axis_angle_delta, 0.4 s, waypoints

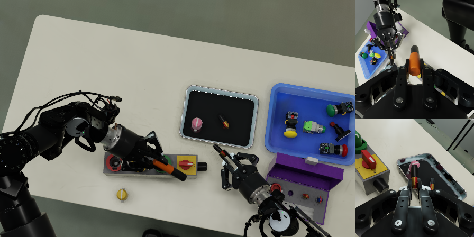R 373 -88 107, 63 62 -47, 78 -55 30, 13. L 301 85 211, -17 -75 -63, -66 57 -50, 23. Camera 135 9 1374, 25 4 -97, 18 -98 0

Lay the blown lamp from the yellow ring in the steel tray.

right position: 10.1 -4.3 -0.1; rotation: -0.64 0.64 -0.42 25.7; gripper: 0.0
left position: 0.0 0.0 0.0; rotation: 0.22 0.34 -0.91 0.1; gripper: 0.8
